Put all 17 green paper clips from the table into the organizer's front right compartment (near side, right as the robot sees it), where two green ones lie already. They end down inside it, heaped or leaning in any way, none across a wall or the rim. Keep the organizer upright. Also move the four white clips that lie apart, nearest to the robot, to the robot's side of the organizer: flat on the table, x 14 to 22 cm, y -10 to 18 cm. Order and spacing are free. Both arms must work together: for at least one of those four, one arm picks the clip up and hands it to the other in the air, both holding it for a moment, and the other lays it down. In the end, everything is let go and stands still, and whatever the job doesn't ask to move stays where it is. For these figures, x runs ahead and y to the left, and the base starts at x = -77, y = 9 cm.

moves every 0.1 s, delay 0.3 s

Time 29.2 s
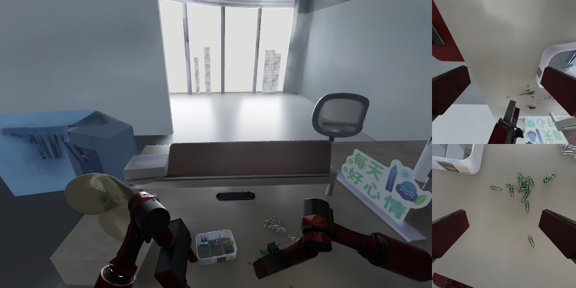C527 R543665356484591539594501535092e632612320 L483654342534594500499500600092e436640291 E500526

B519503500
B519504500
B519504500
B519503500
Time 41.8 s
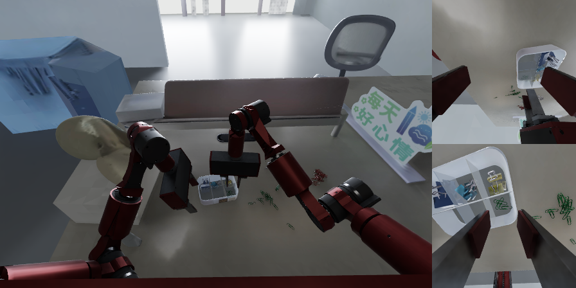C544 R514664359500600500600500493034e567621310 L481652339534594500499500600092e435638288 E500545

R510502502500504501500e505505497
R536509507500514502500e517519489
R570519511500525502500e530531480
R594526507499532500500e537537473
R598526500499532498500e535532472
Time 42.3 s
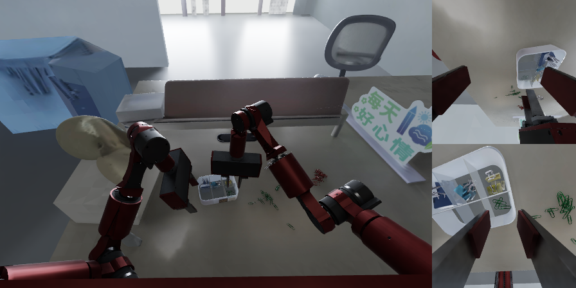C544 R518664360499600500599501488034e569623308 L481652339534594500498500600092e435638288 E500545

R570518496499522498500e524521480
R528508496499509499500e510508491
R504501499
hold
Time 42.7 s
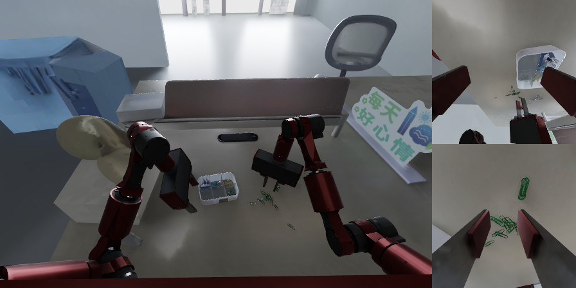C544 R558675362500600499583500444034e582636299 L482652339534594500499500600092e435638288 E500545

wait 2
R502503504500502500495
R503506507500504500495
R502504506500503500492
R502504505500503500492
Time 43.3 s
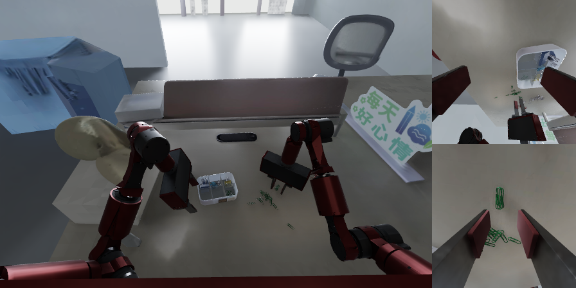C544 R559676362500600499582500442031e584637298 L481652339534594500499500600092e435638288 E500545

R503505506500504500500
R502504506500503500500
R501502504
R501503502
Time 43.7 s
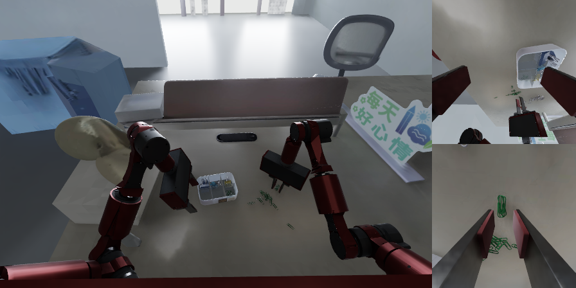C544 R559678364500600499579500439023e584637298 L481652339534594500499500600092e435638288 E500545

R501505501
R500505501
R500504501
R500504500
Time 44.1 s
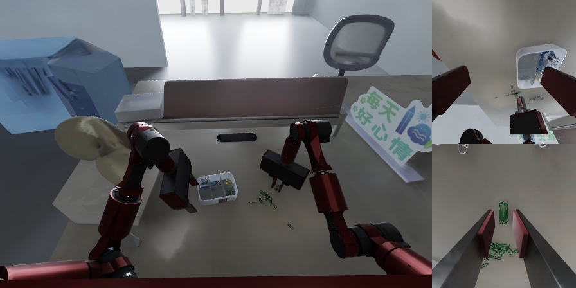C544 R560680366500600500578500437023e584637299 L481652339534594500499500600092e435638288 E500545

R500502500
hold
hold
R500500500500501500495
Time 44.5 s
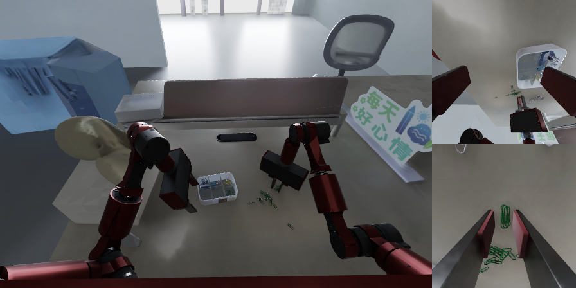C544 R560681367499600500578500437023e584637298 L481652339534594500499500600092e435638288 E500545

R500500500500501500495
R500500500500500500492
R500500500500500500495
R500500500500499500493
R500500500500499500495
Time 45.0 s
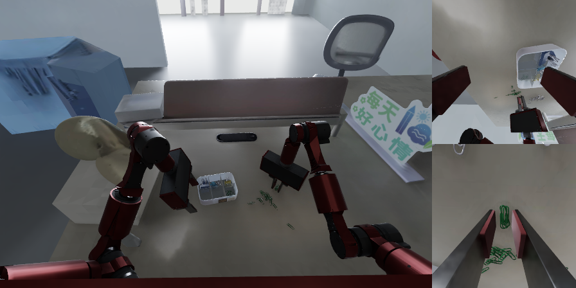C544 R560681367500600500577500436017e584637298 L481652339534594500499500600092e435638288 E500545

R500500500500500500495
R500500500500500500495
R500500500500500500495
R500499500500500500495
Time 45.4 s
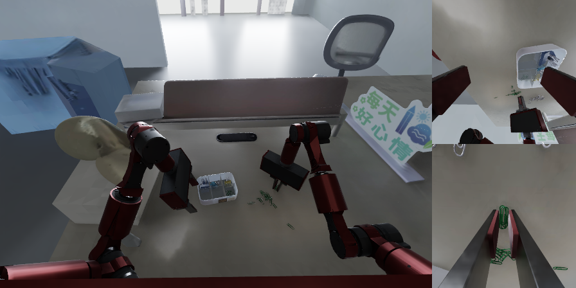C544 R560681367500600500577500436010e584637298 L481652339534594500499500600092e435638288 E500545

R500498500500500500495
R500499500501500500495
R500499500500500500506
R500497500
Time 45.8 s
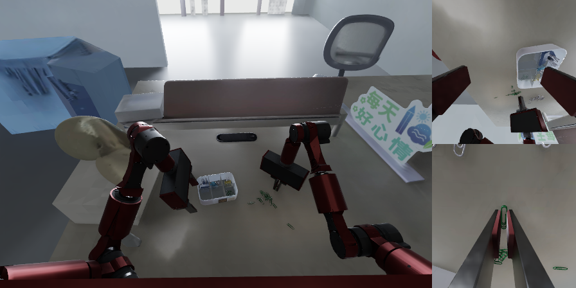C544 R560681367500600500577500436007e584637298 L481652339534594500499500600092e435638288 E500545

R500494500
R500490500
R500487501
R500491501
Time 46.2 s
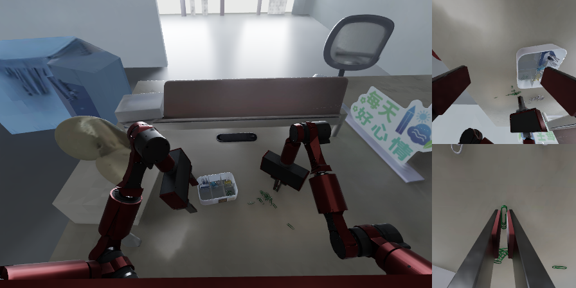C544 R560681366500600499577500436007e584637298 L481652339534594500499500600092e435638288 E500545

R500497500
hold
hold
hold
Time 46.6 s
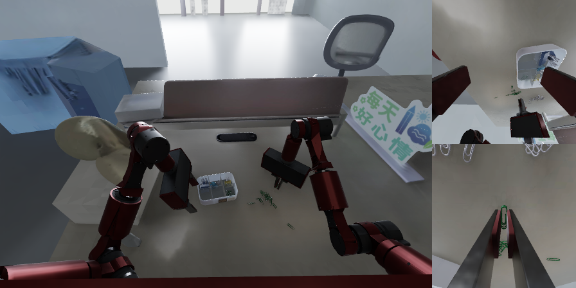C544 R560677366500600499577500436007e584636300 L481652339534594500499500600092e435638288 E500545

R483496500501494500500e494496503
R444486498501480501500e478487510
R408476493500467502500e462475517
R398472485500462501500e456469518
R414475480501466499500e461471513
R447484485501479498500e474480507
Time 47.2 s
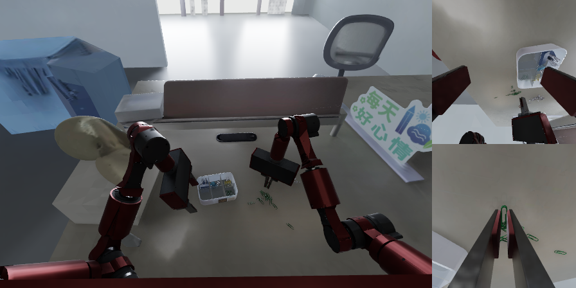C544 R544673365499600499589501454007e578632302 L481652339534594500499500600092e435638288 E500545

R479493494500492499500e489491503
R496498499
hold
hold
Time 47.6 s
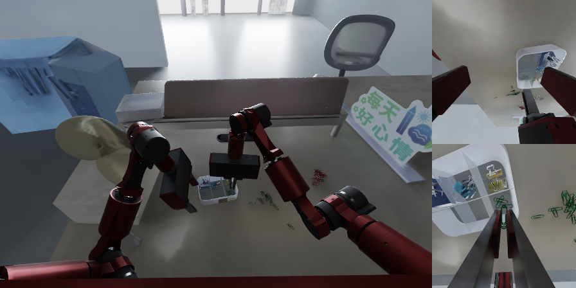C544 R513665358499600499600501494007e564622307 L481652339534594501498500600092e435638288 E500545

hold
R500506500
R501512500
R501508500
R500508500
R500512501
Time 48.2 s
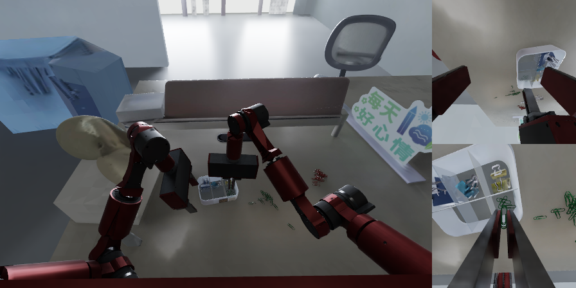C544 R513666358499600499600501494007e564622307 L481652339534594500499500600092e435638288 E500545

R500509500e496505493
R500508500e495505492
R500511499
R500509500
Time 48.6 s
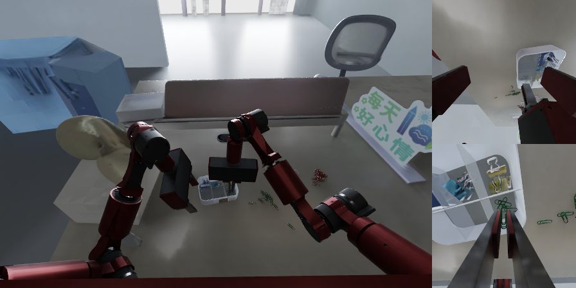C544 R514671359500600500600500494007e564624305 L481652339534594500499500600092e435638288 E500545

R500503500
hold
R500500500500501500514
R500500500500501500505
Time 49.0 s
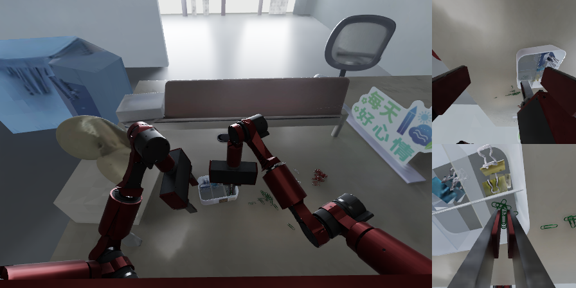C544 R514675359500600499600500494007e563626303 L481652339534594500499500600092e435638288 E500545

R500499500500500500494
hold
hold
hold
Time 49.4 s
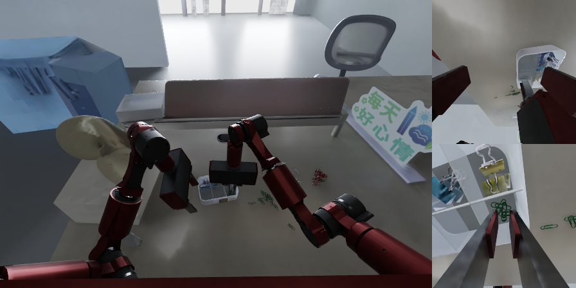C544 R514675358500600499600500493013e563626303 L481652339534594500499500600092e435638288 E500545

hold
R500494500
R500488500
R500486500
R500485500
R500490500
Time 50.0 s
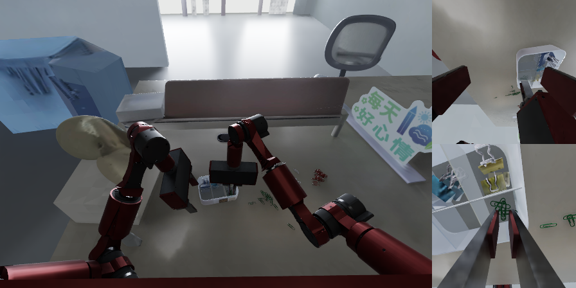C544 R514673358500600499600500493012e563625304 L481652339534594500499500600092e435638288 E500545

R500491500500500500513
R500487501500500500513e493497499
R500485501e492496498
R499490499
